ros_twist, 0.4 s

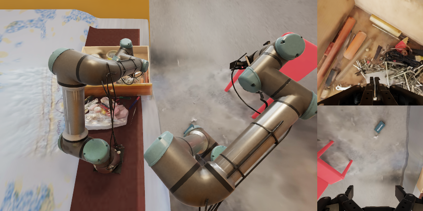R 373 -368 447, 51 -2 -86, 0 100 -3, 88. L 642 245 28, 0 0 -100, -60 80 0, 5. Camera -199 13 1032, 51 1 -86, 5 -100 2

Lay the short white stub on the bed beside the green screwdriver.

right_twist: {linear: {x: 0.000, y: 0.000, z: 0.000}, angular: {x: 0.00, y: 0.00, z: 0.00}}
right_gripper: {position: 0.088}
left_twist: {linear: {x: 0.000, y: 0.000, z: 0.011}, angular: {x: 0.00, y: 0.00, z: 0.00}}
left_gripper: {position: 0.000}
